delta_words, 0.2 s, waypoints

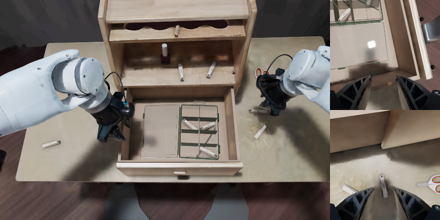R 295 751 350, -17 98 13, 24 -8 97, 30. L -154 684 226, 24 95 -20, -21 -15 -97, 39. Camera 867, -4 92 39, 100 5 0

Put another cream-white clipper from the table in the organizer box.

R right 3 down 7 near 1 tipnear 1 ccw 1 open 1 L left 37 down 4 away 2 tipaway 1 ccw 4 open 1
